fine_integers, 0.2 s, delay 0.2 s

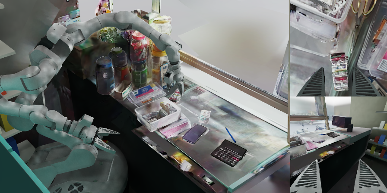R 337 -262 99, 93 1 -37, 1 -100 1, 119. L 623 288 60, 8 15 -99, -89 46 0, 84. Camera 609 -1489 1236, -8 82 -56, 99 10 0
33676,-26205,9901,26034,171,17581,11855,62315,28846,5984,-15489,25567,1313,8383

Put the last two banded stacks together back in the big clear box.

33676,-26205,9900,26034,171,17581,11855,62146,29087,5714,-15521,25545,1446,8488
